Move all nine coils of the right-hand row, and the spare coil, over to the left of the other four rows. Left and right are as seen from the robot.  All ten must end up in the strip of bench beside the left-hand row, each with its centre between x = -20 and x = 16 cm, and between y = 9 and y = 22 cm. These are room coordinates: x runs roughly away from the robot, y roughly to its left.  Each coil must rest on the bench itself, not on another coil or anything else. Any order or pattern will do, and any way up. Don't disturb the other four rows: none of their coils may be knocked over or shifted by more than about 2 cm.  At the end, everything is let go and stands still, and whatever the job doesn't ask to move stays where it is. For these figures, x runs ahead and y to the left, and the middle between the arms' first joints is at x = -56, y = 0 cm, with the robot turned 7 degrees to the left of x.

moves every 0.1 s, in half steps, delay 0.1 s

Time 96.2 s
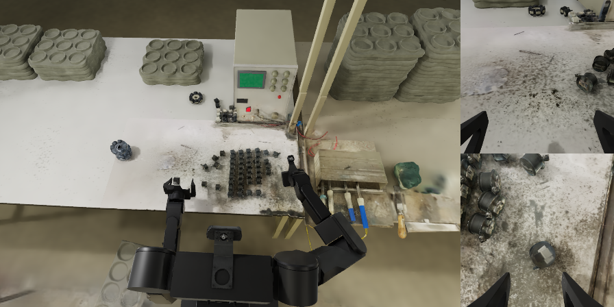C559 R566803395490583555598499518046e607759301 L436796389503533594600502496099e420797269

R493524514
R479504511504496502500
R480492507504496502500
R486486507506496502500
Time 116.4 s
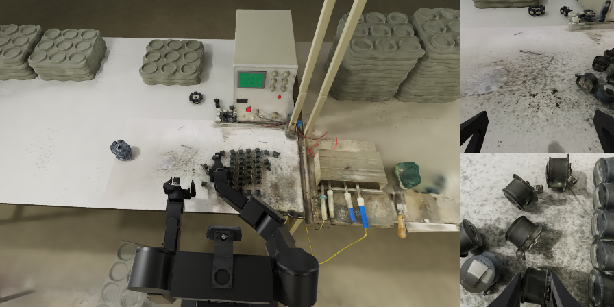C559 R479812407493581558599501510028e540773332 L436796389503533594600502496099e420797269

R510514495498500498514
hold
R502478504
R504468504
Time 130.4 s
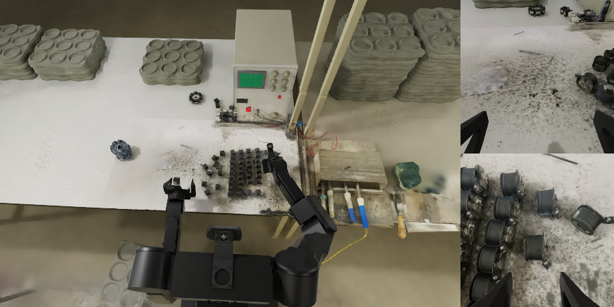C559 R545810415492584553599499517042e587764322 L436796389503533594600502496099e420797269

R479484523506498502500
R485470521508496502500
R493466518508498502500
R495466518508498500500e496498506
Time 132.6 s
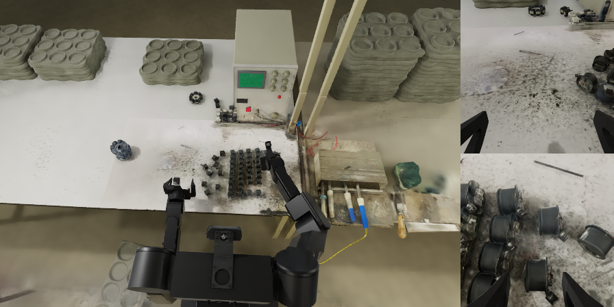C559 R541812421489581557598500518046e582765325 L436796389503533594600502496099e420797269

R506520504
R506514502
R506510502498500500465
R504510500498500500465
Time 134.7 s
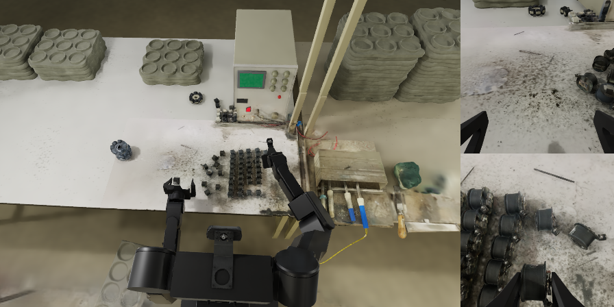C559 R543801419489583555598500519027e586762324 L436796389503533594600502496099e420797269

R506494502
hold
hold
R480496493500496500490
R457494484500492500490
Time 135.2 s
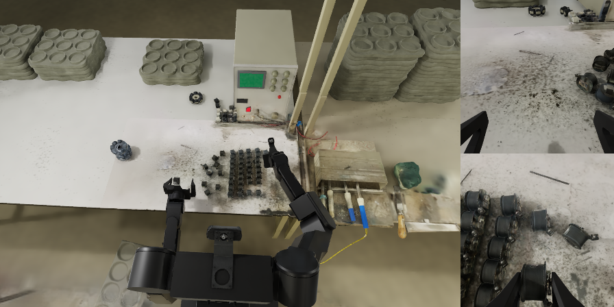C559 R543801418489583555598500519027e586762324 L436796389503533594600502496099e420797269

R412494468502484500490
R373498452500480502490
R335506438498472504490
R318508433498468504490
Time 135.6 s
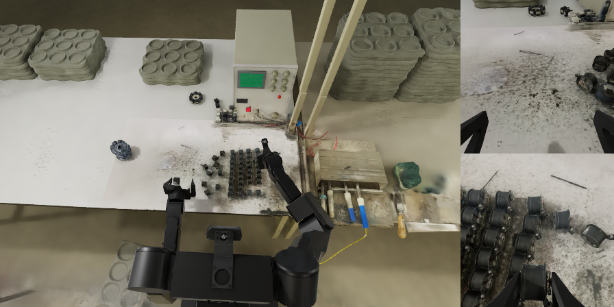C559 R527797413485582556596499528027e582764325 L436796389503533594600502496099e420797269

R330504435498472502490
R338504436498474502490
R336508434498472502490e412536509
R336512432498472502490e408534507
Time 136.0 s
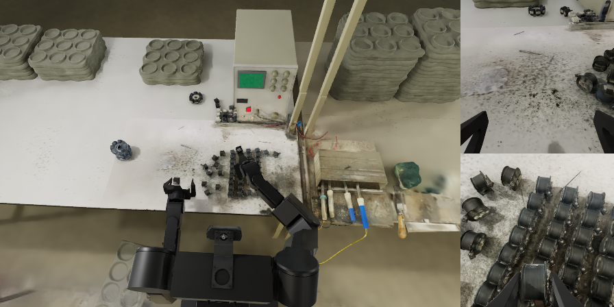C559 R499796403477582553590498543027e569769328 L436796389503533594600502496099e420797269

R346520436496474504490
R361524445498476502490
R400548467498486500490
R429578482494494498490
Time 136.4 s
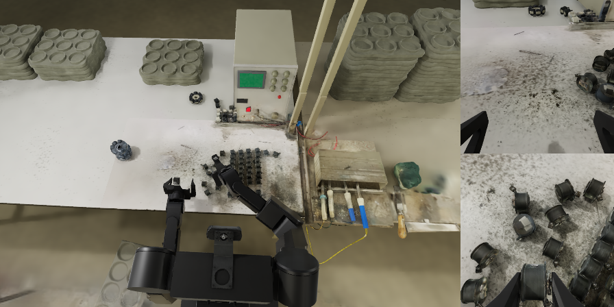C559 R474798395467580551583500555027e556773329 L436796389503533594600502496099e420797269

R464592492492498496490
R480586497492498496490
R486564495494500496490
R482548491494500498490
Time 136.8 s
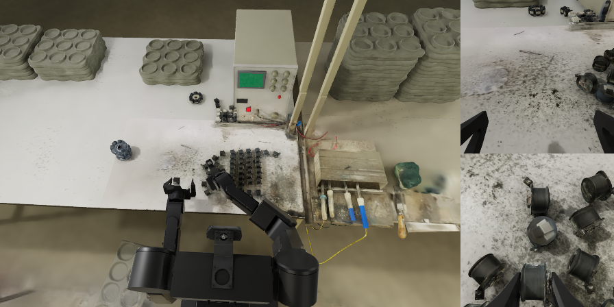C559 R472810397468581549584499555027e551775329 L436796389503533594600502496099e420797269

R483536489
R491532490
R495526490
R495524488
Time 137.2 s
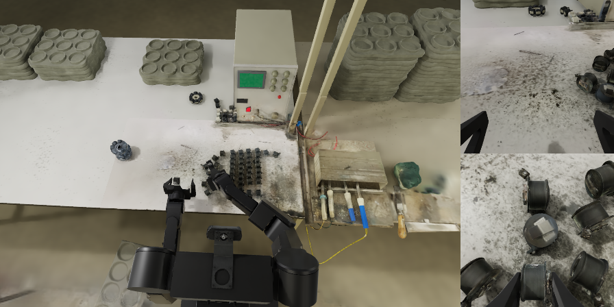C559 R471813397468581549583499555027e550775328 L436796389503533594600502496099e420797269

R493520488
R491520488
R493520488
R493520488
R493516488
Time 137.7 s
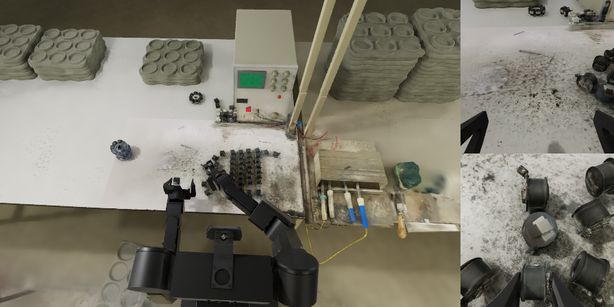C559 R472813397468581549583500555027e550775328 L436796389503533594600502496099e420797269

R493516488
R493516488
R495516490
R499514490
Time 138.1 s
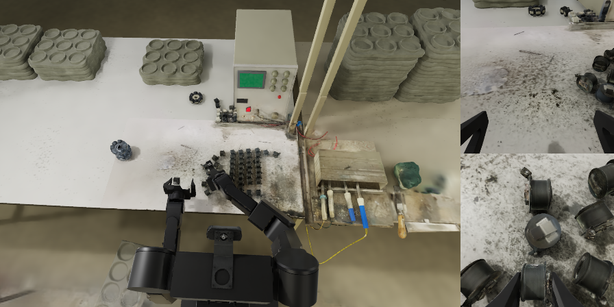C559 R471813397467581549583500555027e550775328 L436796389503533594600502496099e420797269

R502514492
R502514492
R502514492
R502514492
R502514492
R502514492
R502514492
R502514492
R502514492
R506514494496500498517
R510514493496500498517
R510510497498500498514
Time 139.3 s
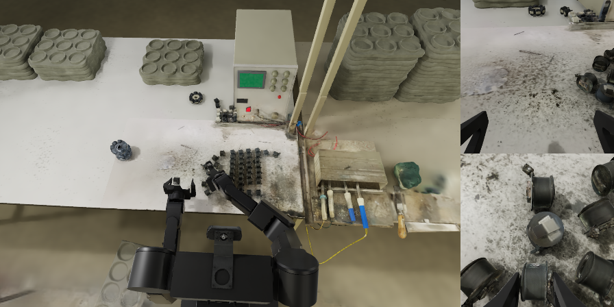C559 R471817395468583546583501555041e550775328 L436796389503533594600502496099e420797269

R505486510
R507474512
R509464512
R507442514
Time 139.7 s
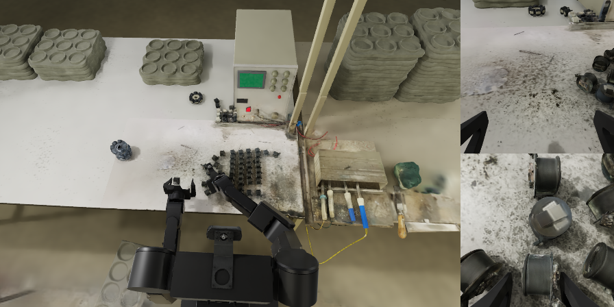C559 R471817394469584545583501556042e550776328 L436796389503533594600502496099e420797269

R505420518508500502500
R511390527512500503500
R522370537514500505500
R571390554514504505478
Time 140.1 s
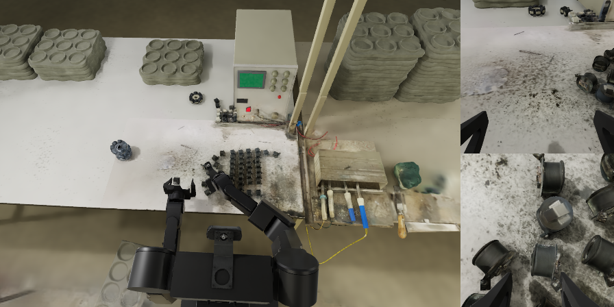C559 R472808393469585542582502557043e553774329 L436796389503533594600502496099e420797269

R614416568512506505478
R650448574510510499488
R652456576512512499500
R640456571510510501500
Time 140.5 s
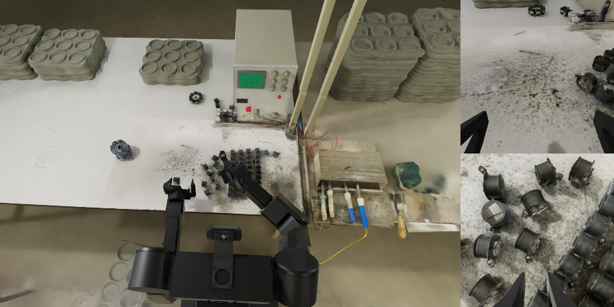C559 R494802402469584544584502554019e567769330 L436796389503533594600502496099e420797269

R642458571510510499500
R652462576510512497500
R654464574508512498500
R650462572508512498500e558460495
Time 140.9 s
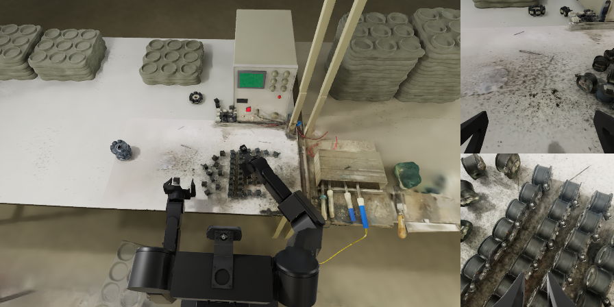C559 R518802411471584545585502552020e580763328 L436796389503533594600502496099e420797269

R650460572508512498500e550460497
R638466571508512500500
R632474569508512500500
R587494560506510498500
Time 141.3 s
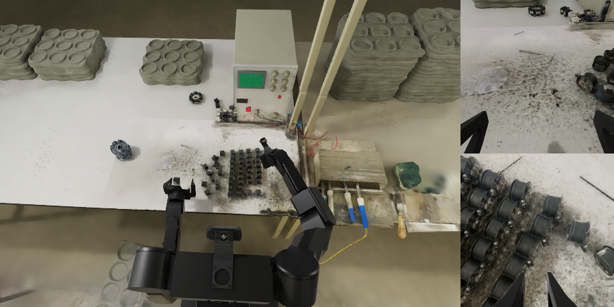C559 R540802421472584546587502549020e586758328 L436796389503533594600502496099e420797269

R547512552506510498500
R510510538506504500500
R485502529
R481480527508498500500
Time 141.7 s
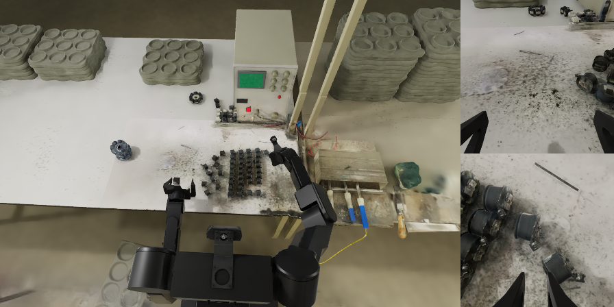C559 R547809426474584548589502545020e586756330 L436796389503533594600502496099e420797269

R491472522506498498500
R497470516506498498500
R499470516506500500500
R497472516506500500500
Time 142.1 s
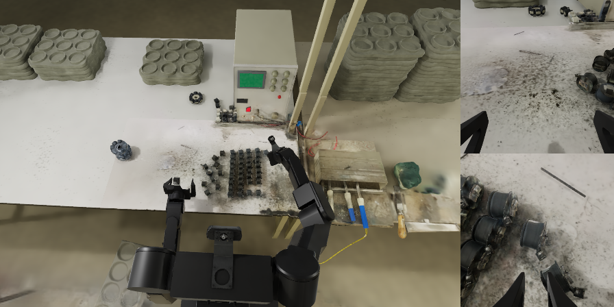C559 R546809426474584548589502545020e585755331 L436796389503533594600502496099e420797269

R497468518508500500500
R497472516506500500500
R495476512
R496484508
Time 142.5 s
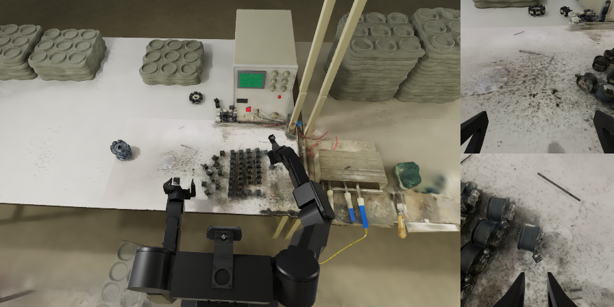C559 R547807428475584549589500545020e585755331 L436796389503533594600502496099e420797269

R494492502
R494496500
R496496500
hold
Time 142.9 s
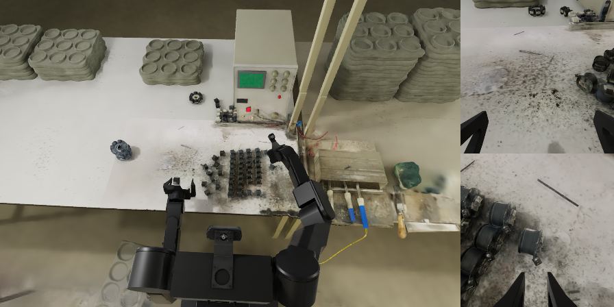C559 R546806428475583549589500545020e584754332 L436796389503533594600502496099e420797269

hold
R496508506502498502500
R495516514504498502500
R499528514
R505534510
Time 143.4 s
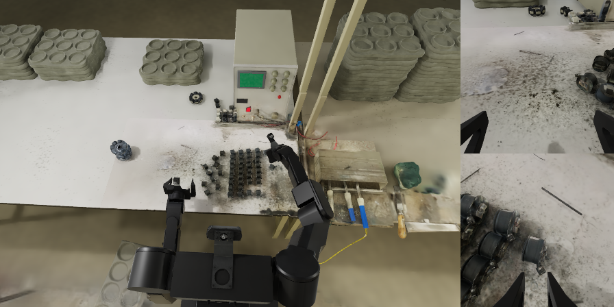C559 R544807431473581552589500546020e583755333 L436796389503533594600502496099e420797269

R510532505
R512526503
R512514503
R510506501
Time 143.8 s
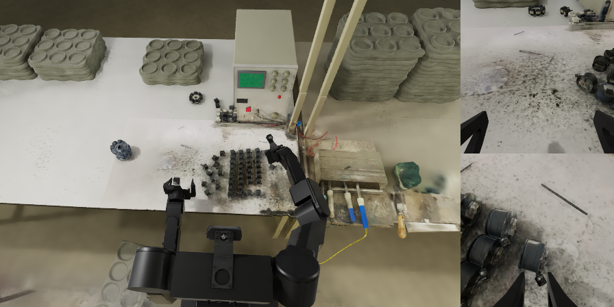C559 R544811431473582551589500546020e581754334 L436796389503533594600502496099e420797269

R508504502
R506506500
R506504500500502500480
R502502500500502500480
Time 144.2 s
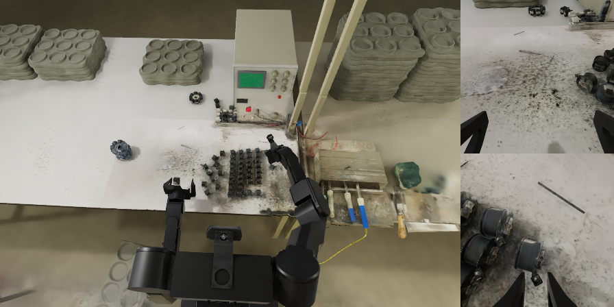C559 R545811431474582551589500546008e581754335 L436796389503533594600502496099e420797269

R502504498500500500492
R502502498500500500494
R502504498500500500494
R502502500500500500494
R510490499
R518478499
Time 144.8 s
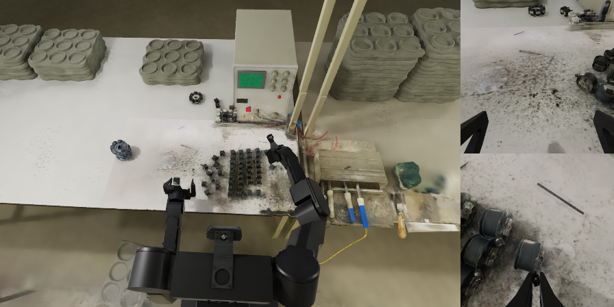C559 R545811432474582551589500545006e581754334 L436796389503533594600502496099e420797269

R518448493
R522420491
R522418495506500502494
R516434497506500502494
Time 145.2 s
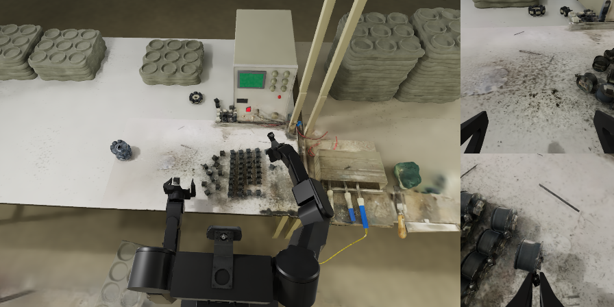C559 R547802429474583549589500546006e584753333 L436796389503533594600502496099e420797269

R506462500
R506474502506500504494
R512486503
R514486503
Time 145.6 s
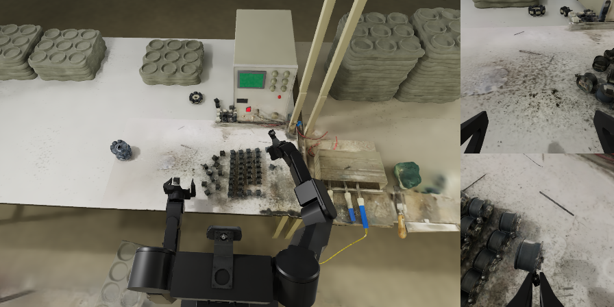C559 R546799429474582550588500547006e586752332 L436796389503533594600502496099e420797269

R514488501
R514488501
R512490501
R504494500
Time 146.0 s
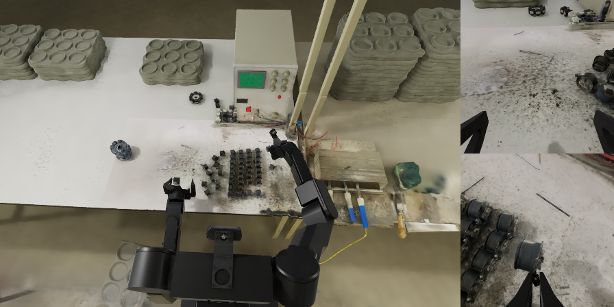C559 R548798429474582551589500546006e587752332 L436796389503533594600502496099e420797269

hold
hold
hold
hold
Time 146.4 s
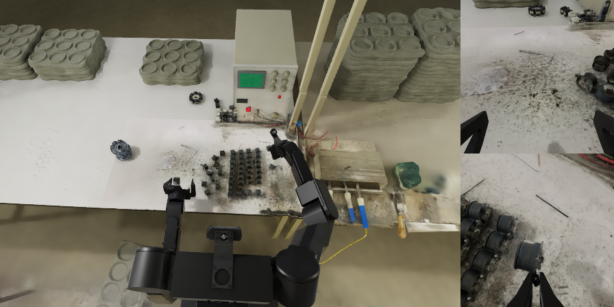C559 R548797429473582551589500546006e587753331 L436796389503533594600502496099e420797269

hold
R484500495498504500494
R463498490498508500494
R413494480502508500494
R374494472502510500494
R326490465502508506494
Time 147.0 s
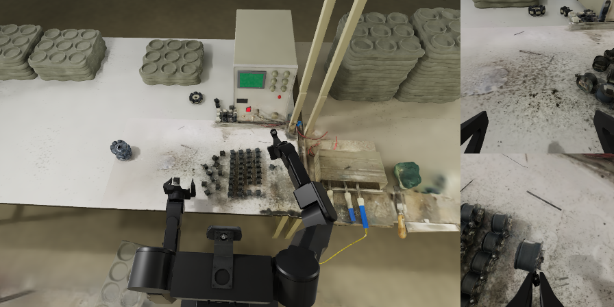C559 R543797427484583553595498532006e583757331 L436796389503533594600502496099e420797269

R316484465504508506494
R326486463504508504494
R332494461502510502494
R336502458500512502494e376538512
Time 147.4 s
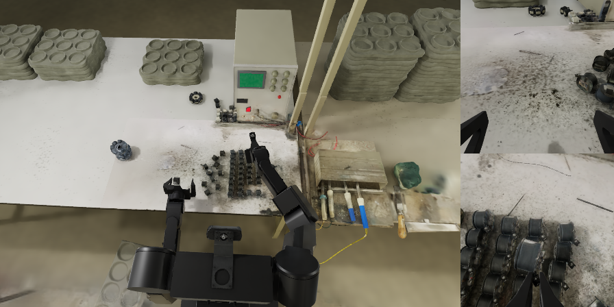C559 R515795421491582557598499518006e566765333 L436796389503533594600502496099e420797269

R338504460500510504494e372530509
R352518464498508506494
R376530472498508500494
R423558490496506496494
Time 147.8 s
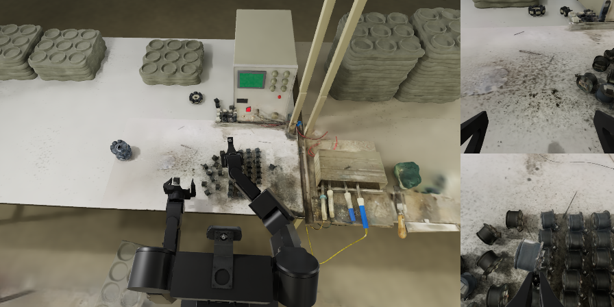C559 R490795416494580559600501508006e547770334 L436796389503533594600502496099e420797269

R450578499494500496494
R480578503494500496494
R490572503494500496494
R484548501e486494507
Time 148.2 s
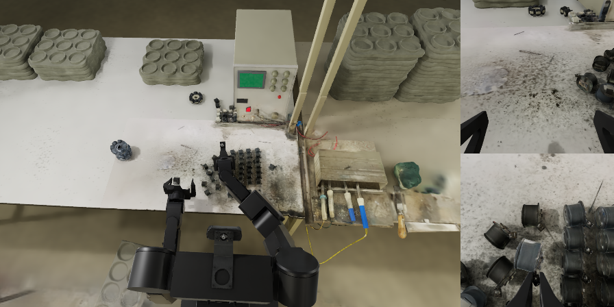C559 R486807418496580559600499508006e539771334 L436796389503533594600502496099e420797269

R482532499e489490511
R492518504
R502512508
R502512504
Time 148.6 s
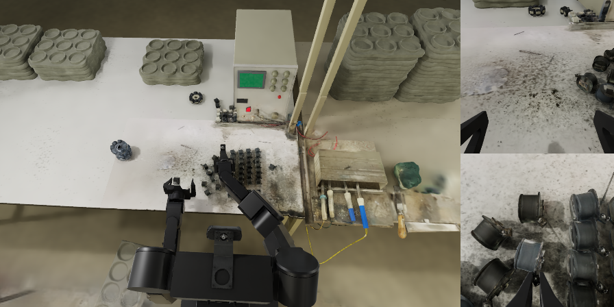C559 R485811418495581559600501508006e539770334 L436796389503533594600502496099e420797269

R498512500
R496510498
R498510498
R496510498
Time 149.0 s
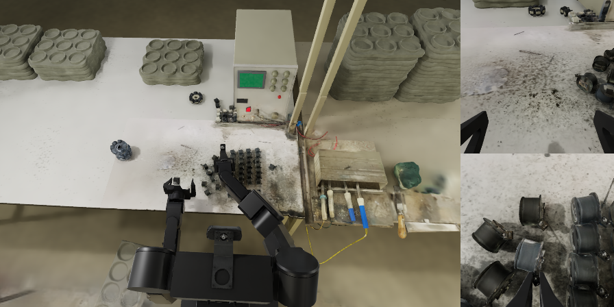C559 R485811418495581559600501508006e539770335 L436796389503533594600502496099e420797269

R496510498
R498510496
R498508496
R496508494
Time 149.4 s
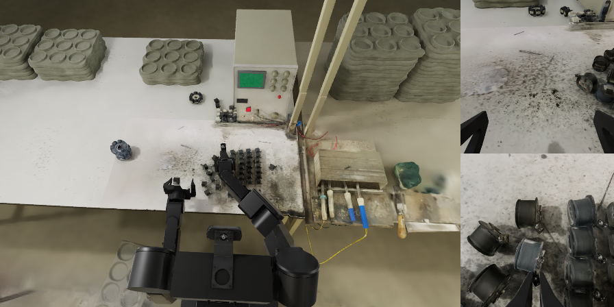C559 R486811419496581559600500508006e538770335 L436796389503533594600502496099e420797269

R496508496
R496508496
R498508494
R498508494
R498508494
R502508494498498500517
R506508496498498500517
